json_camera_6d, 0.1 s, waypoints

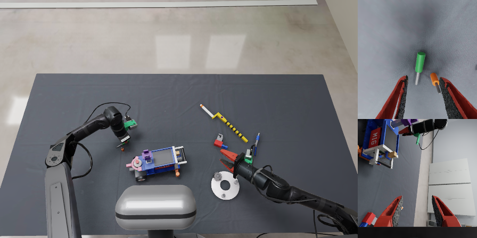R 171 150 955, -70 -41 58, -9 -76 -65, 50. L -282 100 1221, 0 48 88, 61 70 -38, 39. Camera 1208, 2 -45 -89
{"right": {"position": [0.171, 0.150, 0.955], "rotation": [-0.708, 0.505, -0.494, -0.091, -0.758, -0.646], "gripper": 0.050}, "left": {"position": [-0.282, 0.100, 1.221], "rotation": [0.796, -0.528, 0.295, 0.605, 0.699, -0.382], "gripper": 0.039}}

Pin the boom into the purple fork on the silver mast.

{"right": {"position": [0.171, 0.150, 0.955], "rotation": [-0.703, 0.518, -0.488, -0.101, -0.752, -0.651], "gripper": 0.051}, "left": {"position": [-0.287, 0.101, 1.226], "rotation": [0.818, -0.506, 0.273, 0.574, 0.732, -0.366], "gripper": 0.039}}
